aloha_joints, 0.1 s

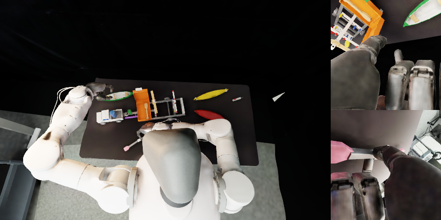R joints 74 -6 -23 85 -78 -3 -20, 259 211 25, -42 35 -84, -82 -55 18, 8, tips -39 -89 189, -36 -106 193, -20 -80 98, 0 -81 92, 18 -88 81. L joints 134 -73 -58 86 -75 11 11, 489 388 220, 3 -34 -94, 99 13 -2, 27, tips -42 79 190, -39 117 196, -16 79 100, 3 80 94, 21 85 83. Camera 67 45 1156, 34 1 -94, 4 -100 0
[2.337, -1.273, -1.015, 1.494, -1.302, 0.192, 0.199, 0.28, -0.042, 0.079, 0.190, -0.039, 0.117, 0.196, -0.016, 0.079, 0.100, 0.003, 0.080, 0.094, 0.021, 0.085, 0.083, 1.284, -0.109, -0.394, 1.491, -1.370, -0.051, -0.358, 0.08, -0.039, -0.089, 0.189, -0.036, -0.106, 0.193, -0.020, -0.080, 0.098, 0.000, -0.081, 0.092, 0.018, -0.088, 0.081]

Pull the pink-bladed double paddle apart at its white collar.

[2.337, -1.273, -1.015, 1.494, -1.302, 0.192, 0.199, 0.31, -0.041, 0.079, 0.190, -0.039, 0.116, 0.195, -0.016, 0.079, 0.100, 0.003, 0.080, 0.094, 0.021, 0.085, 0.083, 1.315, -0.116, -0.370, 1.500, -1.344, -0.020, -0.358, 0.00, -0.039, -0.089, 0.189, -0.036, -0.106, 0.193, -0.020, -0.080, 0.098, 0.000, -0.081, 0.092, 0.018, -0.088, 0.081]
